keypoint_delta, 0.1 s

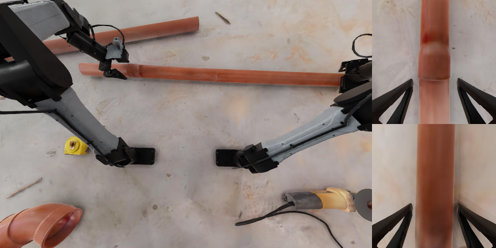R 716 522 288, 43 88 22, 0 24 -97, 85. L -283 502 338, 46 89 -3, -3 -2 -100, 84. Camera 549, -1 99 16, 100 1 0

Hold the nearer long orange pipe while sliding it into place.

R492437489514488506511496499 L496450495486511505492500514
